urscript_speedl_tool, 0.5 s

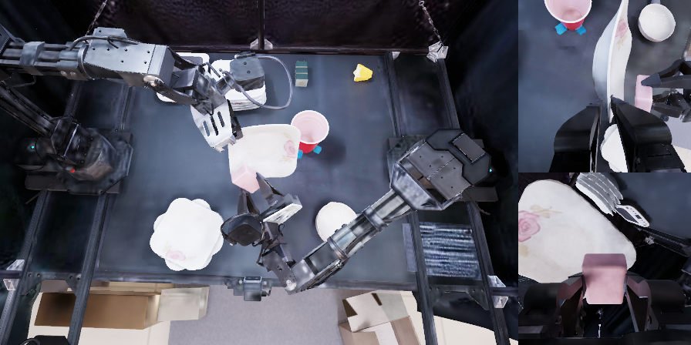R -24 599 201, -38 13 92, -74 56 -38, 35. L -49 523 279, 43 90 3, 34 -13 -93, 7. Camera 805, -1 94 35, 100 1 0

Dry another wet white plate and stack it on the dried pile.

speedl(in_tool([0.014, 0.045, 0.040, -0.02, 0.01, -0.04]), a=5) # right
rq_move(255) # right
speedl(in_tool([0.000, 0.000, 0.000, 0.00, 0.00, 0.00]), a=5) # left
rq_move(255) # left
